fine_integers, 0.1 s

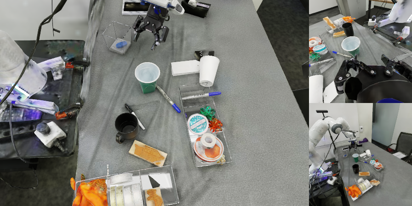R 468 101 135, -47 -63 -62, -76 65 -9, 88. Camera 464 -479 752, 4 45 -89, 100 -8 1
46841,10116,13472,9154,-21131,5548,8789

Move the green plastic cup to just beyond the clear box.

50020,7867,9701,9480,-19076,6312,8773
